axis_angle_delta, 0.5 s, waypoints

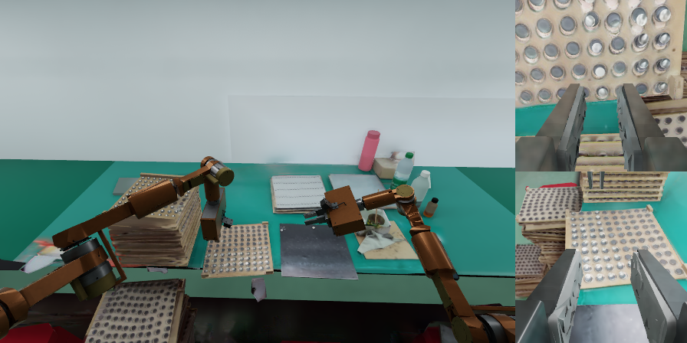R 731 -158 200, 6 90 -42, 100 -7 0, 21. L 738 138 110, -1 0 -100, -100 5 1, 14. Base. Camera 158 0 742, 84 0 -54, 1 -100 0

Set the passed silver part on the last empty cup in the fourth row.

done
